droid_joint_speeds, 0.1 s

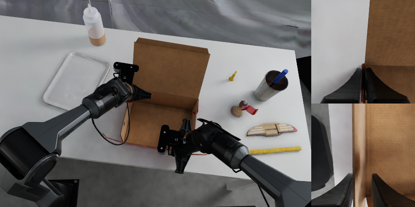R joints 36 91 -50 12 43 -50, 194 -55 96, 6 26 -96, 100 -4 6, 21. L joints -33 100 -66 17 39 -41, 370 123 106, 47 -3 -88, -3 -100 1, 5. Camera -2 14 851, 42 2 -91, 14 -99 5

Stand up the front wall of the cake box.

[-0.04, 0.03, -0.05, 0.06, 0.08, -0.07, 0.86, 0.00, 0.00, 0.00, 0.00, 0.00, 0.00, 1.00]
